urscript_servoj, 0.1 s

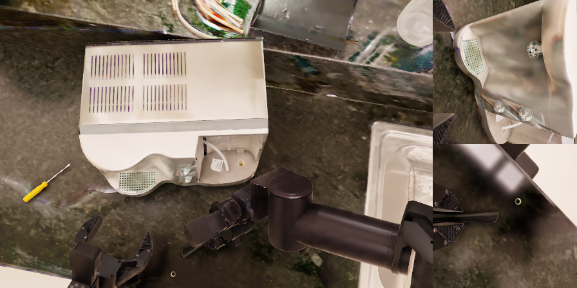R joints -65 -24 105 -94 -9 22 50, 281 46 21, -26 32 -91, 77 64 0, 15. L joints 58 10 4 -142 7 22 -2, 275 219 126, 82 -13 -56, -14 -99 2, 103. Camera 172 7 1138, 29 5 -96, 18 -98 0
servoj([-1.1419, -0.4255, 1.8271, -1.6489, -0.1652, 0.3829, 0.8745]) # right
rq_move(218) # right
servoj([1.0075, 0.1743, 0.0652, -2.4770, 0.1295, 0.3762, -0.0391]) # left
rq_move(0) # left

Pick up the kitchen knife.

servoj([-1.1454, -0.4374, 1.8200, -1.6660, -0.1680, 0.3942, 0.8776]) # right
rq_move(171) # right
servoj([1.0093, 0.2171, 0.0575, -2.4752, 0.1703, 0.3682, 0.0082]) # left
